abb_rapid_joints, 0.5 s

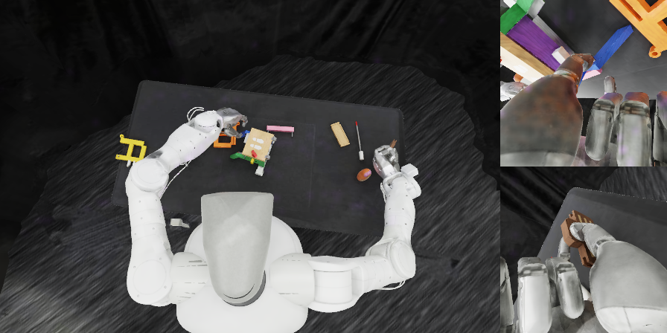R joints 14 -52 72 51 116 -38 -25, 500 -589 87, 83 -53 -18, -54 -84 0, 9, tips -39 -87 194, -40 -102 194, -24 -78 98, -3 -82 92, 18 -87 80. L joints 84 -19 -29 53 -70 2 8, 578 26 81, -6 -33 -94, 97 -24 2, 32, tips -46 73 197, -45 112 197, -25 75 101, -5 78 96, 15 80 86. Camera 42 -27 1288, 30 1 -96, 2 -100 -1
T_ROB_R: MoveAbsJ [14.0,-51.7,71.7,50.6,115.9,-37.6,-25.5], vmax, fine, tool0;
T_ROB_R: g_MoveTo 9.3;
T_ROB_R: Set_thumb [-39.2,-86.5,193.7];
T_ROB_R: Set_index [-39.6,-102.1,194.3];
T_ROB_R: Set_middle [-23.6,-78.0,98.2];
T_ROB_R: Set_ring [-2.6,-81.6,91.9];
T_ROB_R: Set_little [17.5,-86.7,80.2];
T_ROB_L: MoveAbsJ [83.6,-18.6,-29.4,52.7,-69.5,2.2,7.6], vmax, fine, tool0;
T_ROB_L: g_MoveTo 31.7;
T_ROB_L: Set_thumb [-45.7,72.7,197.4];
T_ROB_L: Set_index [-44.9,112.3,197.3];
T_ROB_L: Set_middle [-25.4,74.9,100.6];
T_ROB_L: Set_ring [-5.2,77.6,96.0];
T_ROB_L: Set_little [15.2,80.4,85.8];

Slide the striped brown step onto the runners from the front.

T_ROB_R: MoveAbsJ [12.1,-53.1,72.8,53.9,117.3,-37.0,-23.9], vmax, fine, tool0;
T_ROB_R: g_MoveTo 0.0;
T_ROB_R: Set_thumb [-39.2,-86.4,193.8];
T_ROB_R: Set_ring [-2.7,-81.7,91.8];
T_ROB_L: MoveAbsJ [84.5,-19.4,-29.5,54.2,-69.8,2.1,7.4], vmax, fine, tool0;
T_ROB_L: g_MoveTo 34.3;
T_ROB_L: Set_thumb [-45.5,73.2,197.2];
T_ROB_L: Set_index [-44.9,112.2,197.3];
T_ROB_L: Set_little [15.2,80.5,85.7];
